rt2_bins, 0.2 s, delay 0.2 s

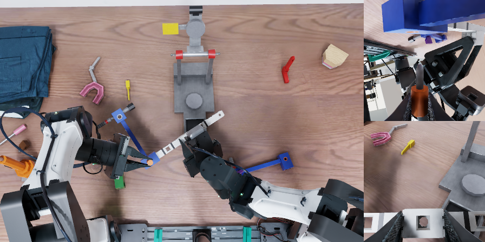R 252 40 99, 77 51 -39, 55 -83 1, 34. L 181 141 145, -10 -86 -49, 93 -26 27, 13. Camera 22 55 891, 33 0 -94, -1 -100 0

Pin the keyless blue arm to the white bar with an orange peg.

0 128 128 128 129 128 128 255 129 128 124 128 127 128 235
